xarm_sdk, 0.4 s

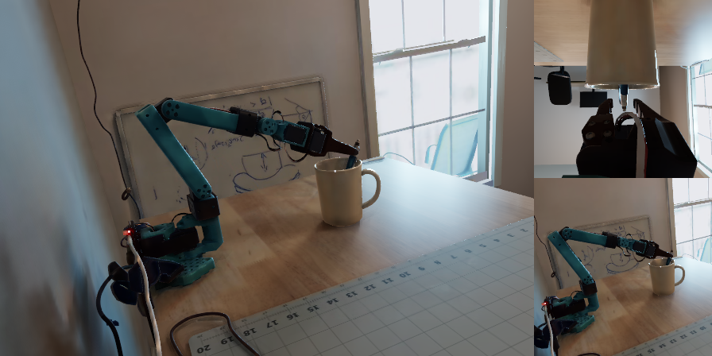R 278 -10 120, 90 -1 -44, 2 100 0, 26. Camera -61 -523 274, 34 89 -29, 91 -39 -14
arm.set_servo_cartesian([278.0, -9.9, 120.3, 179.5, 64.1, 178.6])
arm.set_gripper_position(190)

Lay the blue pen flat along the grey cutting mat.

arm.set_servo_cartesian([288.9, -14.0, 114.4, 179.5, 64.8, 178.6])
arm.set_gripper_position(196)
